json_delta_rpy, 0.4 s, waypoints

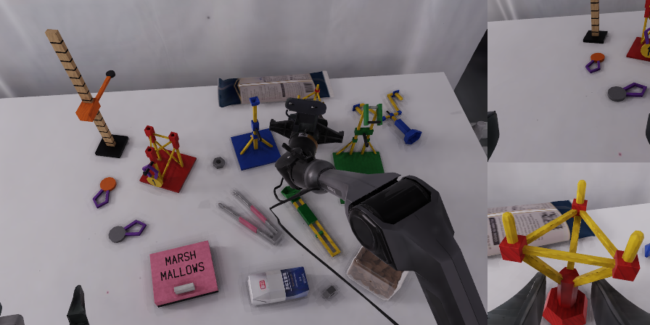R 594 -146 41, 89 -28 -35, -30 -95 1, 33. L 169 324 146, 91 19 -36, 15 -98 -13, 105. Camera 3 5 707, 58 1 -82, -4 -100 -4

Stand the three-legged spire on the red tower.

{"right": {"position": {"x": 7.6, "y": -1.2, "z": -9.3}, "rotation": {"roll": 0.8, "pitch": 0.9, "yaw": -0.1}}}
